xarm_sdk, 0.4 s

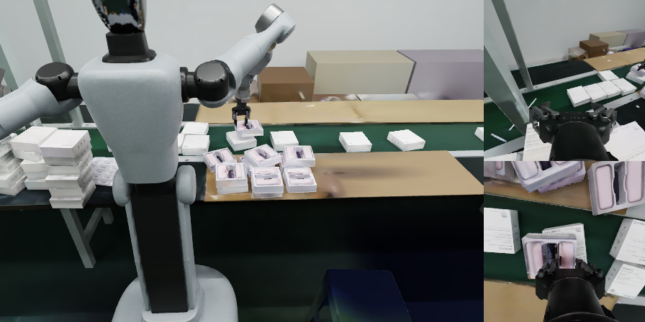R 533 -323 86, 20 3 -98, -14 99 0, 42. L 301 457 311, 75 -32 -58, -39 -92 -1, 102. Camera -903 -273 842, 83 -3 -56, -4 -100 0
right.set_servo_cartesian([533.3, -322.7, 86.4, 179.8, 11.7, -172.1])
right.set_gripper_position(347)
left.set_servo_cartesian([300.9, 456.6, 310.6, -179.3, -54.8, -23.7])
left.set_gripper_position(850)

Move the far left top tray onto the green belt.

right.set_servo_cartesian([617.3, -390.5, 84.3, 179.9, 12.9, -178.3])
right.set_gripper_position(0)
